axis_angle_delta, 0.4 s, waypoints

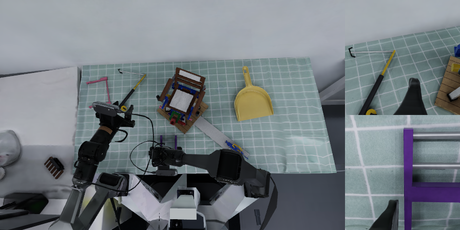R 134 80 52, 19 -3 -98, 1 100 -3, 92. L 275 227 301, 84 -23 -50, -27 -96 0, 54. Camera 0 -11 1062, 30 6 -95, 1 -100 -6

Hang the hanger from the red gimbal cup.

right position: 0.6 -0.5 2.3; rotation: 0.47 0.15 -0.87 7.1; gripper: 9.3
left position: 1.4 0.7 -0.7; rotation: 0.92 0.35 -0.20 6.8
